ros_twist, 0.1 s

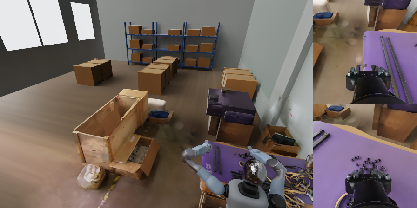R 804 -153 6, 53 24 -81, 42 -91 0, 22. L 623 311 115, 57 -1 -82, 1 -100 1, 42. Camera -922 442 1565, 84 27 -47, 31 -95 0

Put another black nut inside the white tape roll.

right_twist: {linear: {x: 0.000, y: 0.000, z: 0.000}, angular: {x: 0.00, y: 0.00, z: 0.00}}
right_gripper: {position: 0.021}
left_twist: {linear: {x: 0.000, y: 0.000, z: 0.000}, angular: {x: 0.00, y: 0.00, z: 0.00}}
left_gripper: {position: 0.042}
